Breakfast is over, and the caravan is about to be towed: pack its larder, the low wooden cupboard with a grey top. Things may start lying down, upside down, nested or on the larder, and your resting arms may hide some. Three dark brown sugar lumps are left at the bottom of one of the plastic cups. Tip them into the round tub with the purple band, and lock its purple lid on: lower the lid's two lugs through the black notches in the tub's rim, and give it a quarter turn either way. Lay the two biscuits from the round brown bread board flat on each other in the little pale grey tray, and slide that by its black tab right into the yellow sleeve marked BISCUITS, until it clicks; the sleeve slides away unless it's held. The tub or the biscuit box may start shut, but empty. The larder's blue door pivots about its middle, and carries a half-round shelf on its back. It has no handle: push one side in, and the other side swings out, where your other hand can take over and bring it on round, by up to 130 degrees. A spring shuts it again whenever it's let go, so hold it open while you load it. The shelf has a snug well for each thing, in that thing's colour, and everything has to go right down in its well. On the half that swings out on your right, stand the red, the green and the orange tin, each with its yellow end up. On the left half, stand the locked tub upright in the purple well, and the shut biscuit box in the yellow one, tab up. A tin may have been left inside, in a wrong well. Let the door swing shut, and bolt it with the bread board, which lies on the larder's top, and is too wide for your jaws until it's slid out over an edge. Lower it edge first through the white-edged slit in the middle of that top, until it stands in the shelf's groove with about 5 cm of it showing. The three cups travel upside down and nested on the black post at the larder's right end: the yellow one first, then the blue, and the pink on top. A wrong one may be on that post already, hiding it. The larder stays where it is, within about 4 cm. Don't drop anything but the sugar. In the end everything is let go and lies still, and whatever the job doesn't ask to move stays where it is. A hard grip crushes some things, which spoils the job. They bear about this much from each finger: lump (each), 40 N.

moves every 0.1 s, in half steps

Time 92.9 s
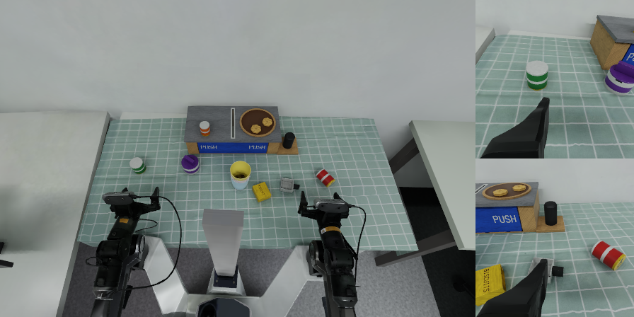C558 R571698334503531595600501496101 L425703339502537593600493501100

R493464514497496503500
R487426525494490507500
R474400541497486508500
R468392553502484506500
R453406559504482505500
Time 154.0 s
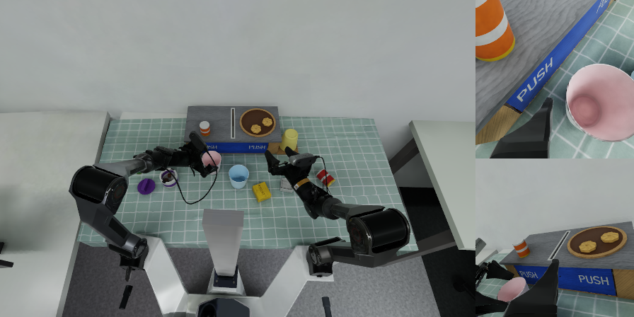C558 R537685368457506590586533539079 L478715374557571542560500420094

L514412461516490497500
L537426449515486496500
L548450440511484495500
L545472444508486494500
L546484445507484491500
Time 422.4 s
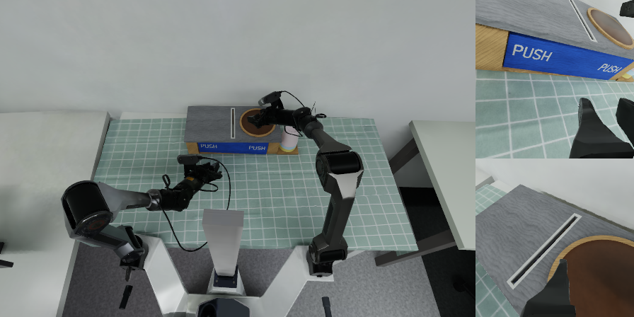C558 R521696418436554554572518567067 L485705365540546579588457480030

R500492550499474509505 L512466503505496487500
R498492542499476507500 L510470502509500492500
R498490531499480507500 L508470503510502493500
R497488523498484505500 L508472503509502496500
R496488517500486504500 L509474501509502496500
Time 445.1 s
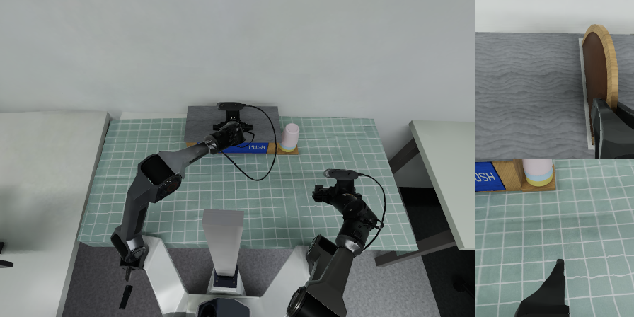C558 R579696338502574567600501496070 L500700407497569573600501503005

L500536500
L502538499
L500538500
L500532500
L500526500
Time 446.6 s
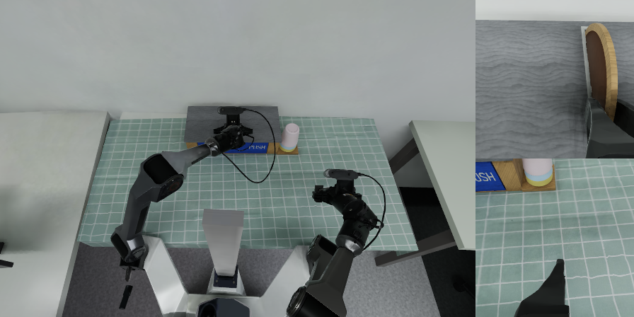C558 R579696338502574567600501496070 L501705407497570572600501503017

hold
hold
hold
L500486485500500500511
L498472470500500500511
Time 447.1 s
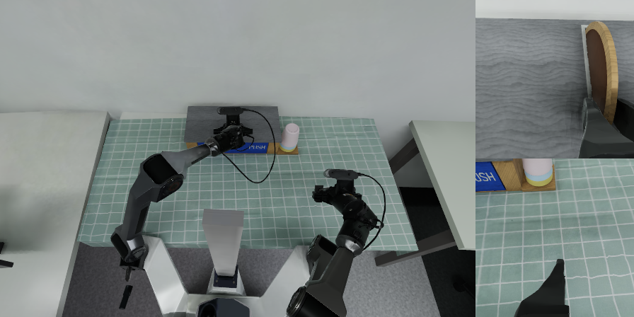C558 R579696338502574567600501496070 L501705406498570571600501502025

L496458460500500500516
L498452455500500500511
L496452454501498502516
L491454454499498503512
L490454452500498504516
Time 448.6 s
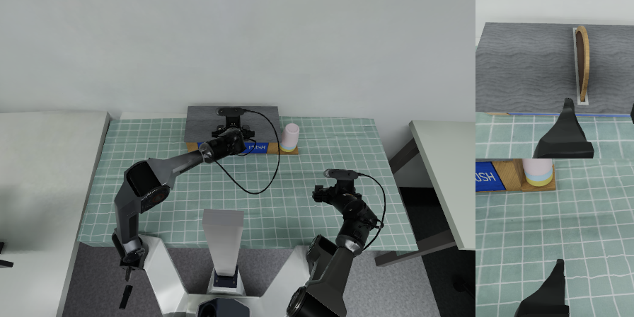C558 R579696338502574567600501496070 L501691393498570572600500502060

hold
hold
hold
hold
hold
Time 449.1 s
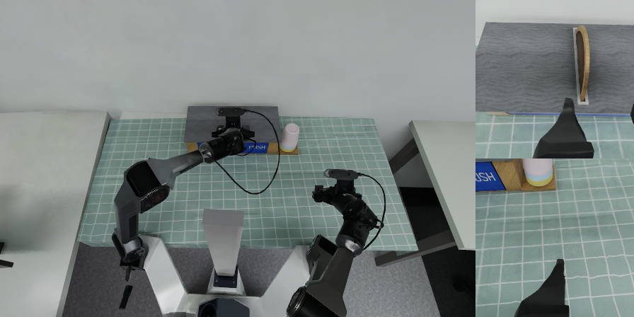C558 R579696338502574567600501496070 L501691393498570572600501502060

hold
hold
hold
hold
hold
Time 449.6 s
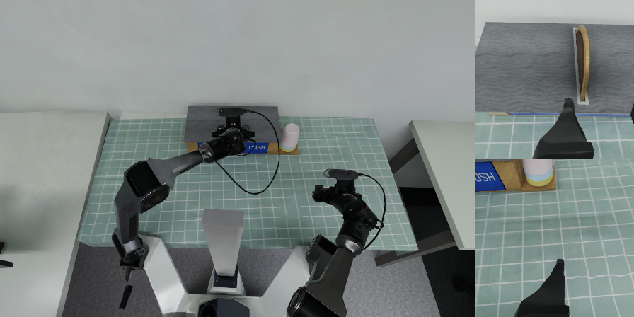C558 R579696338502574567600501496070 L501691393498570572600501502060

hold
hold
hold
hold
hold
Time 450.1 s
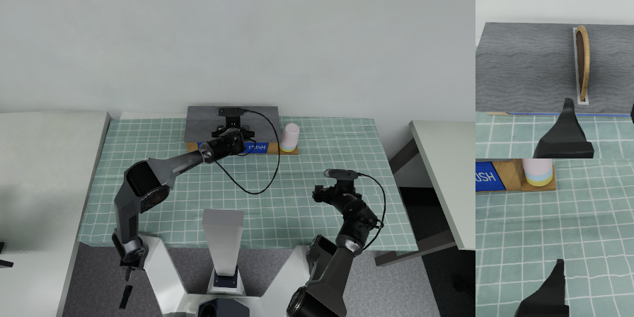C558 R579696338502574567600501496070 L501691393498570572600501502060

done
